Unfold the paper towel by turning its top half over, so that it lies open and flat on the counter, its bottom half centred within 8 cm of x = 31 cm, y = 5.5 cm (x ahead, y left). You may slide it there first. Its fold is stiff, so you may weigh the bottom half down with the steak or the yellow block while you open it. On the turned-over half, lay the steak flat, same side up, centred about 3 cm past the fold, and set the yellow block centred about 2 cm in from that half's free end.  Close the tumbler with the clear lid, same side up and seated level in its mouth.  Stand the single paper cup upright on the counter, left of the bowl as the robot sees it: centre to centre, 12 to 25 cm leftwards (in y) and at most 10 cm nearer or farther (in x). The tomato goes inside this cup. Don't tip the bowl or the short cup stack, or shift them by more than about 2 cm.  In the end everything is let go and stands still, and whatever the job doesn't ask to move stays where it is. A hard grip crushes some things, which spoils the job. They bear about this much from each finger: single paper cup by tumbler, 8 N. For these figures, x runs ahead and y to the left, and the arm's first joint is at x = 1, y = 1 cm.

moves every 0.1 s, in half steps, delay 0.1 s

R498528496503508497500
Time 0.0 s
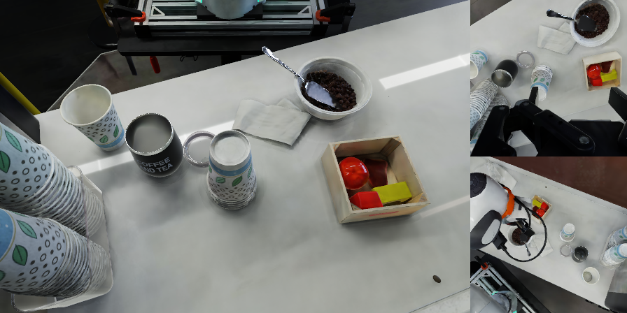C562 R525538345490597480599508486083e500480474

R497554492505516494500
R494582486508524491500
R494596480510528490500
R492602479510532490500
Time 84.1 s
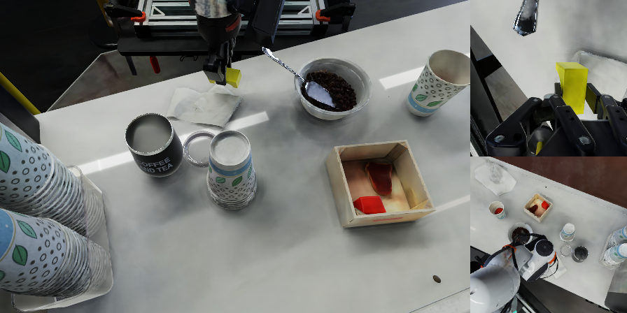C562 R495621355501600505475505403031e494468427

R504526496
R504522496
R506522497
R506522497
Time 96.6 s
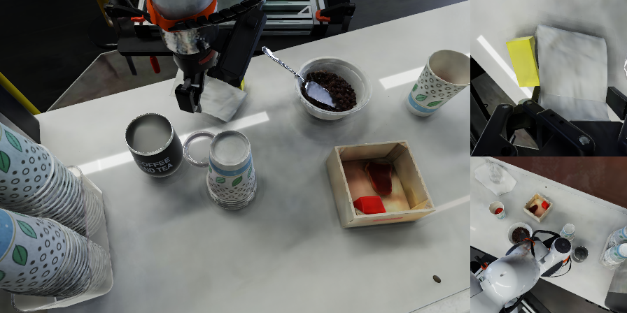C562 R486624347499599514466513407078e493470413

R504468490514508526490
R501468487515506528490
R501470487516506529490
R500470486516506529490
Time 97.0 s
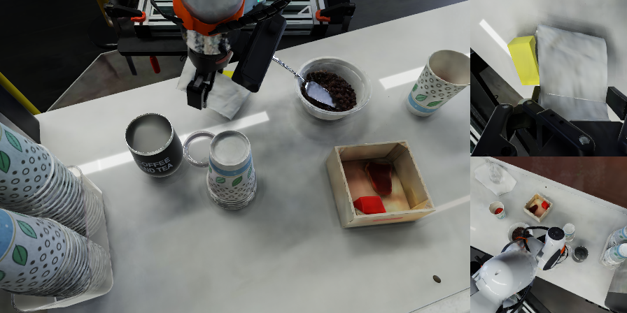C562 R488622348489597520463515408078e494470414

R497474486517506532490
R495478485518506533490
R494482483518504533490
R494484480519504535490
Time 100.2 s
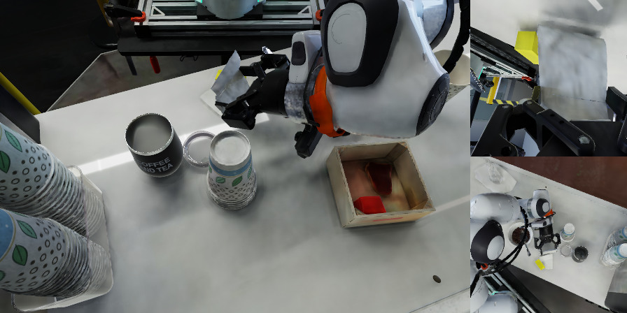C562 R496614342435554553447518417078e532490389

hold
R501500501500500500514
R501500501500500500505
R501500501500500500505
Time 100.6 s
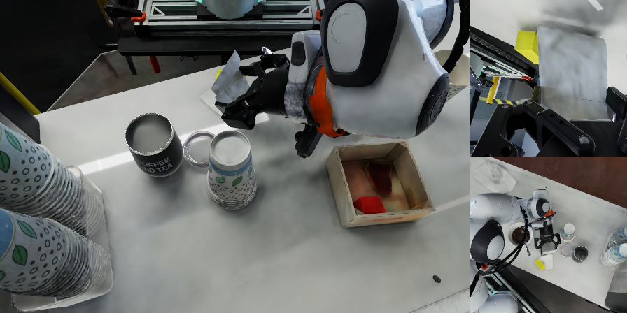C562 R496614342435554553448519417081e532490389

hold
hold
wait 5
R508484494
R518466487
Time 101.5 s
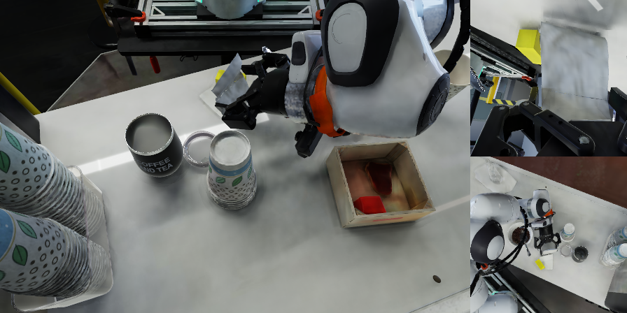C562 R497614342435554553448519417083e532490389

R526448478
R533434474497498497500
R532418475490490488500
R525406479482482481500
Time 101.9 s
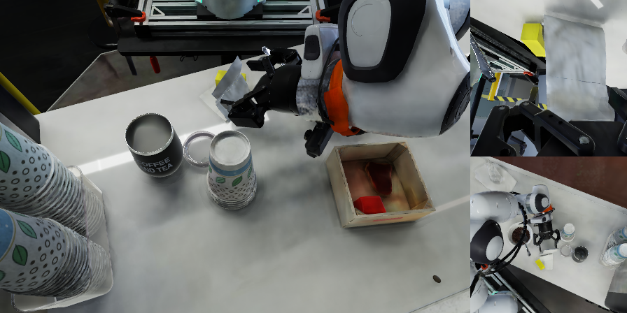C562 R501607339435554553448518417083e530488392

R501408496475478471500
R478414515471478464500
R449448540468484456500
R428476556467488450500
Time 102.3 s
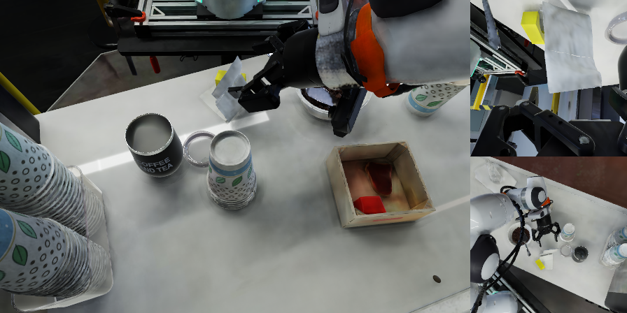C562 R502595336436565542457515411083e521479400

R444498554475492460500
R442508558473494458500
R444512554470496456500
R456510541473496464500
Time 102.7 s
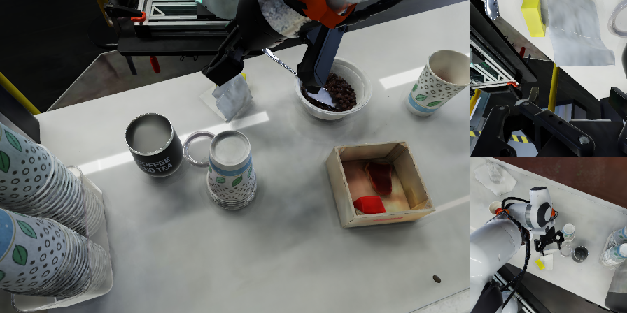C562 R491593343449579533461513409083e499470414

R468526533475498463460
R482540525473496461460
R499558510475496465460
R510568501478496471464
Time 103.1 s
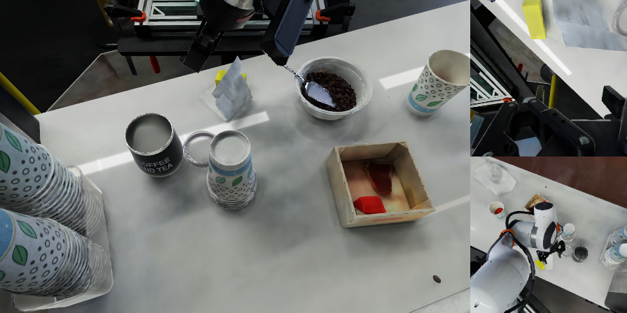C562 R485598347465591524463510408061e484469426

R532556486482496481474
R547540473488496489483
R558524461491496495493
R568516454494498497500
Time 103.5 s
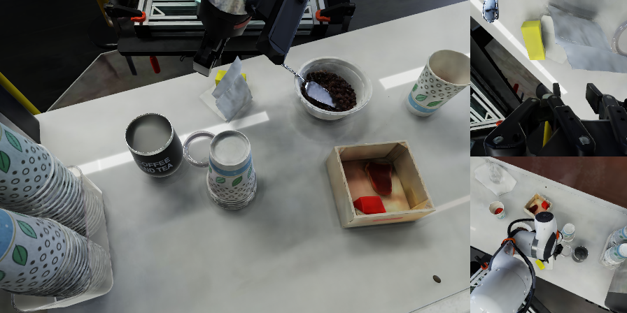C562 R491604346474595518465508407035e483469426

R569508447
R568504443
R565510440
R563516439496500502500
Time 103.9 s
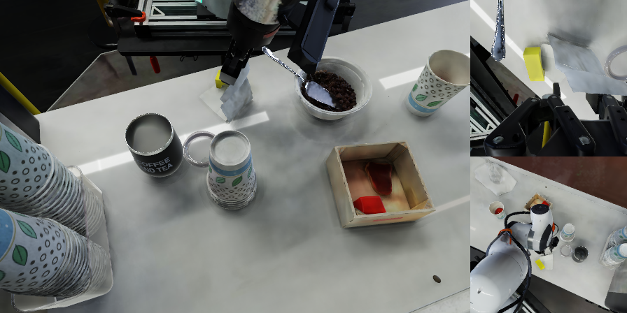C562 R500605342475595518465508407035e489469421

R561528442493500499500
R556538443493498496500
R551548449491498495500
R547556451491498492500
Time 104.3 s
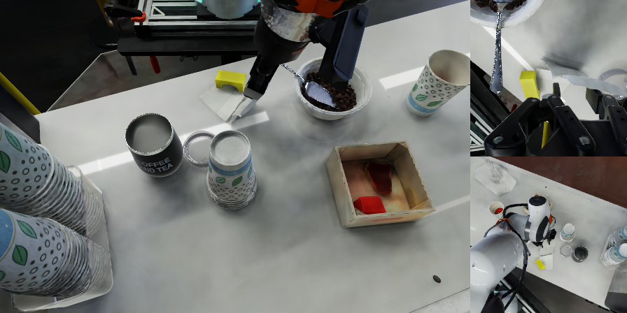C562 R511609335477596516465507407035e499470414

R540562455490498490500
R534566461490498490500
R526566467488500489500
R520564470488500489500
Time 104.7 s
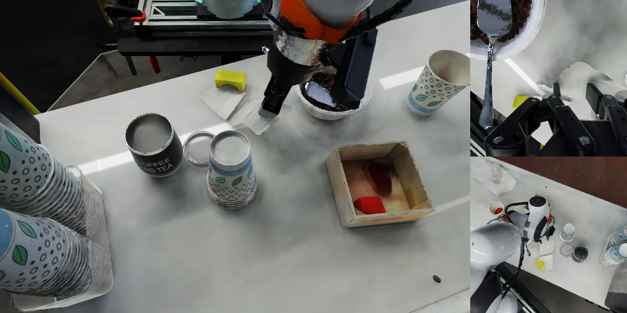C562 R517617331483598512465506406035e507472408

R511546477491500492500
R501544484491498492500
R500540489490498490500
R497534492491498489500
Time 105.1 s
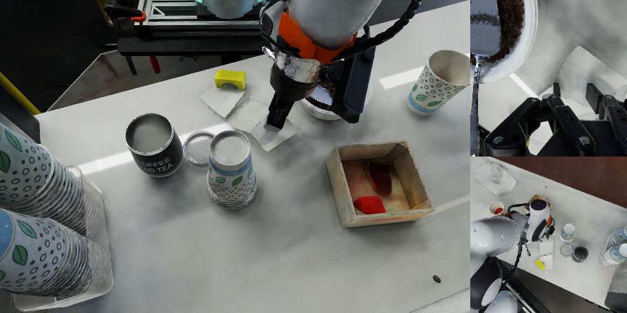C562 R519623329487599510465504406035e512475404

R496532496493500490500
R494528497491500492500
R494526497491500492500
R494524500493500493500
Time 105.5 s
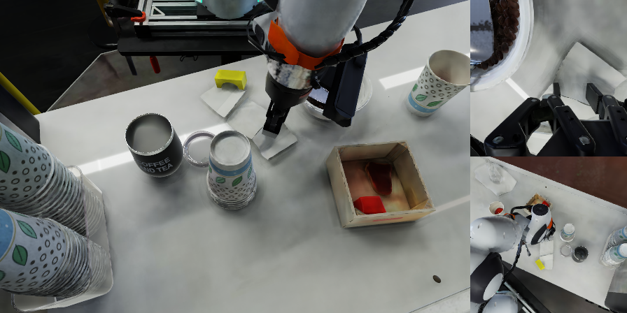C562 R519627329491599507466504406035e514476402

R493522502494500495500
R492522500494498497500
R492520500
R493516499
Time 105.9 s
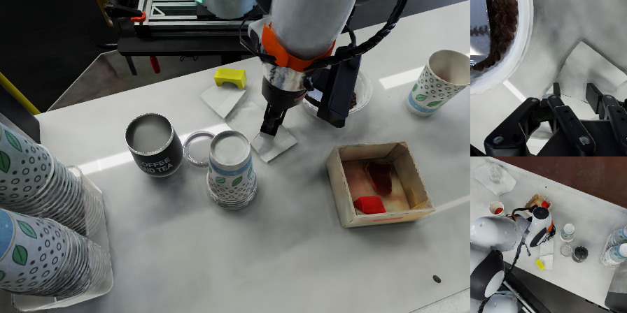C562 R518630329493600506466503406035e515477400

R496512499
R496508499
R496506499
R496506499
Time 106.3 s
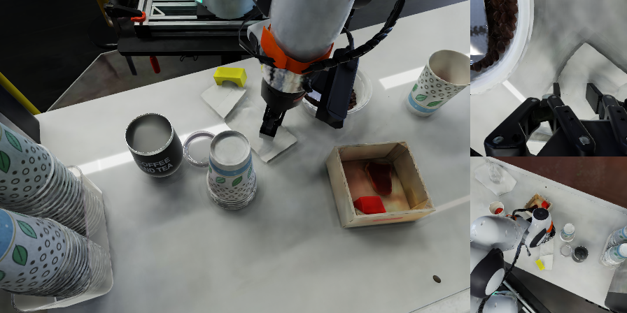C562 R518631329493600505466503406035e515477400

R496504499
R497504500
hold
hold
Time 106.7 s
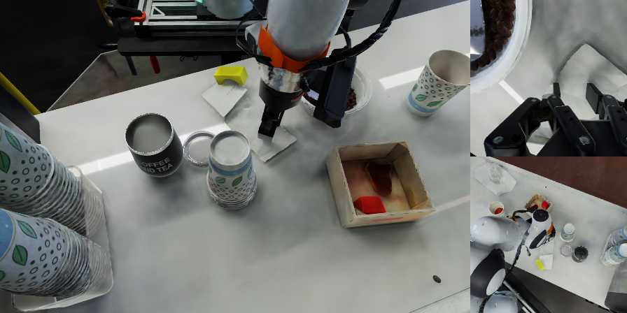C562 R518631329493600504466501406035e515477399

hold
hold
R500478500
R500456500
R506434497500494500500
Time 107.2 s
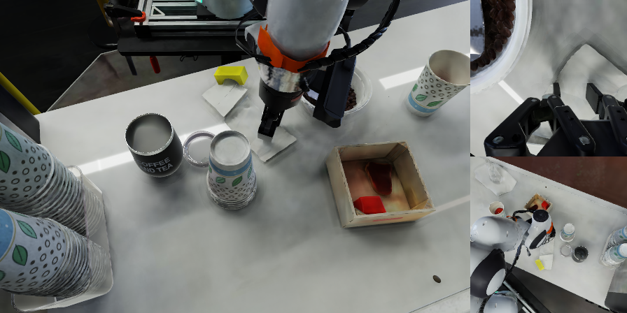C562 R517631329493600504467501406035e514477400

R513414495501490499500
R529414489501478496500
R541422483500466494500
R545436479498456496500
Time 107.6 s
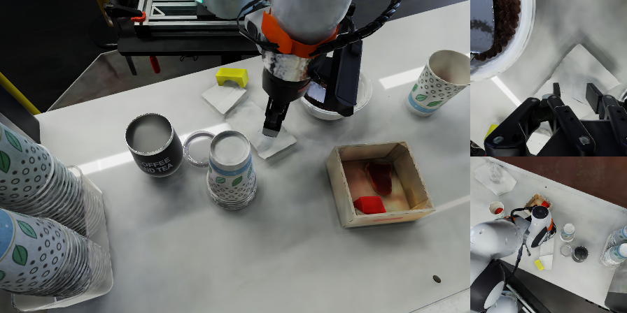C562 R519623327494600502474500403035e510474404

R546448477498450496500
R545456476500448497509
R546458475500446497509
R546458472500448497506
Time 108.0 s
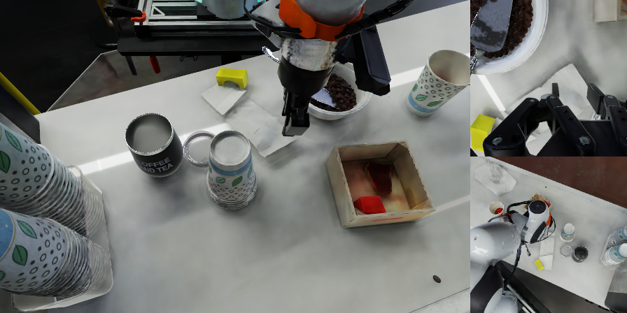C562 R526617323497600498499498400041e508473407

R549458472498448496500
R549460472500448494500
R547462473500448494500
R546464472501448496500
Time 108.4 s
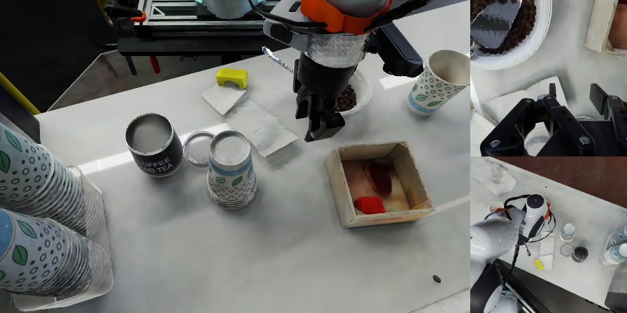C562 R533613318500600495526495404044e508473407

R546468469500448497500
R544472468500448497500
R544478465500448497500
R546484463500448497500
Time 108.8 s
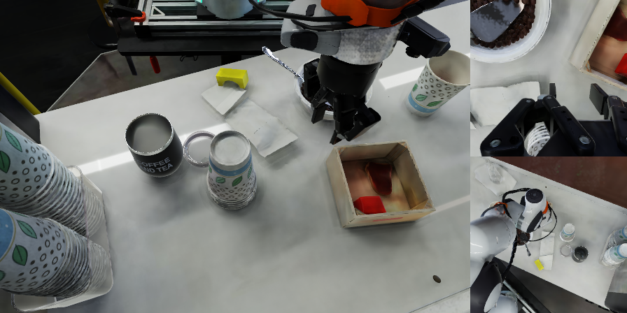C562 R541608313506600493554491416044e510473407

R547486462501448499500
R548490460501448499500
R548492460501448499500
R550494459500448497500
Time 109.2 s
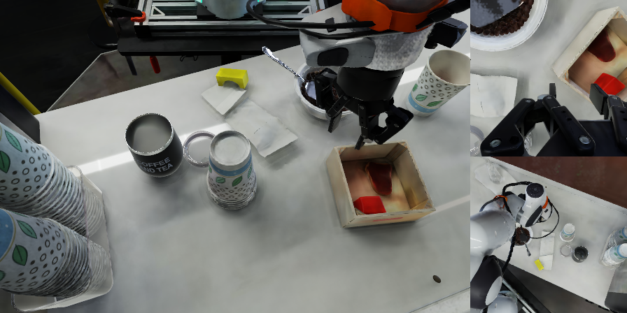C562 R548607309510599492574488434044e512474405

R550496459500448497500
R553498459500446497500
R553498459500446497500
R553500459501448499500
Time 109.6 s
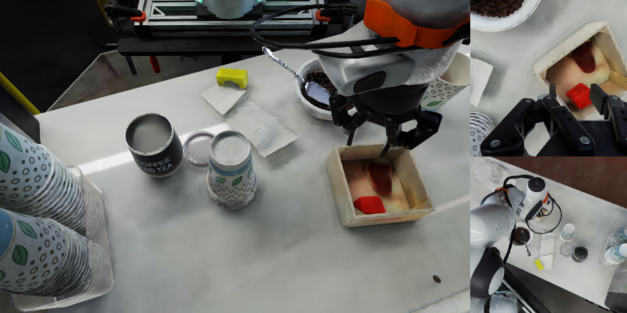C562 R554606304514599493587485453044e515476401

R548502463501454499500
R541502468501462499500
R530510476503476500500
R521516484503484500500
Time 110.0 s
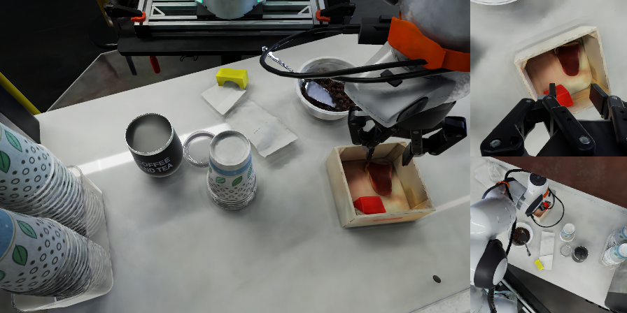C562 R561607300516598494595483474044e518479397

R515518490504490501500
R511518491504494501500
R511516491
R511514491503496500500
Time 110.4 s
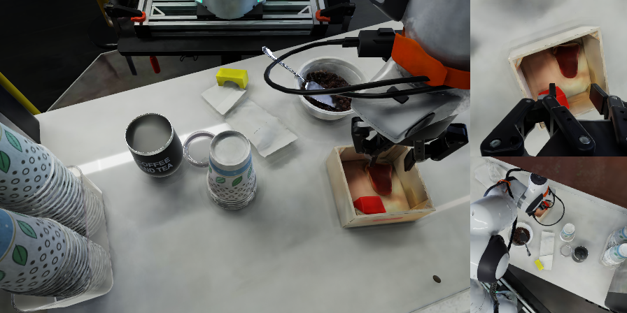C562 R562610299516599496596483479044e519481395

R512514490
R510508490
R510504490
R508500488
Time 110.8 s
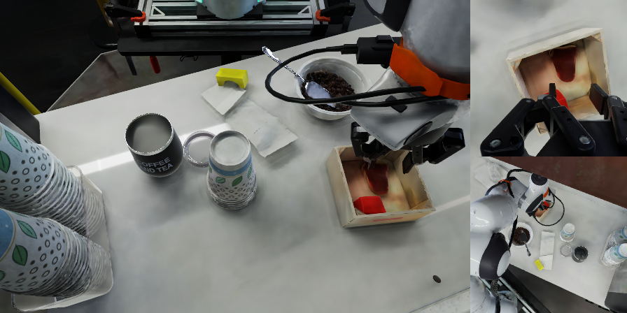C562 R563612299517599497597483480044e520482393

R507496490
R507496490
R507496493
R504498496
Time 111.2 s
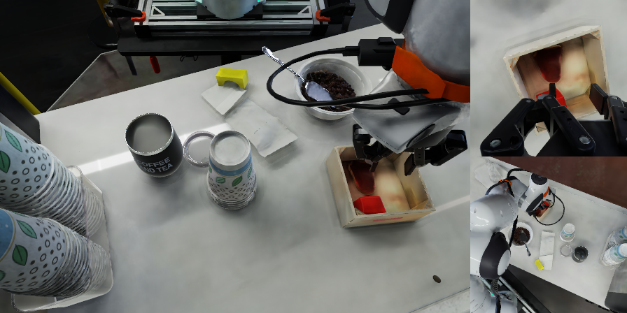C562 R563612298517599496597483480044e521482393

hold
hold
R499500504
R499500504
